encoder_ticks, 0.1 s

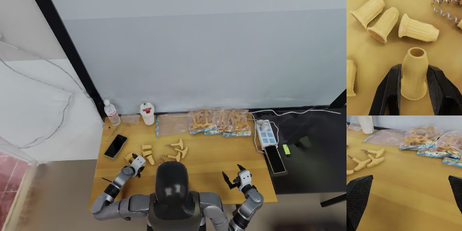R joints 22 -20 -67 -36 30 41 73, 170 -277 181, 89 38 -26, 39 -92 -2, 82. L joints -2 70 -6 -32 -41 46 -16, 257 182 55, 56 -35 -76, -68 -72 -17, 24. Camera -163 -10 1152, 57 1 -82, -2 -100 -2
2295,1826,1282,1636,2389,2518,2879,82,2029,2840,1978,1686,1578,2566,1862,24

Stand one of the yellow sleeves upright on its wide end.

2295,1826,1282,1636,2389,2518,2879,82,2221,2768,2066,1651,1608,2391,1934,14
